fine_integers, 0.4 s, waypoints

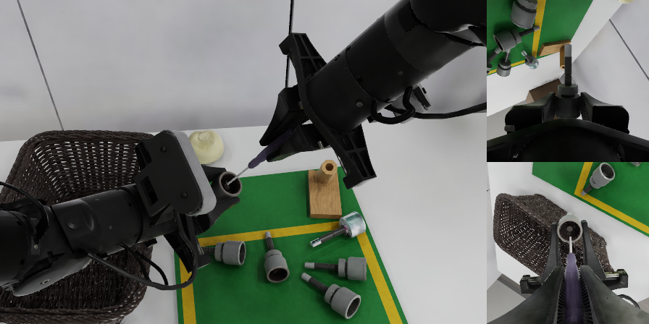R 349 -92 255, 28 51 -82, -85 -26 -45, 10. L 381 -35 163, 52 -76 -40, 82 32 47, 30. Camera 5 -9 583, 70 -10 -71, -14 -99 0
34897,-9152,25462,-21082,13944,638,1025,38051,-3495,16318,13622,14489,-2805,2982

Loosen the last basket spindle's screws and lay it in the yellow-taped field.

35066,-8861,25282,-20972,13948,602,0,38051,-3495,16322,13621,14488,-2805,0
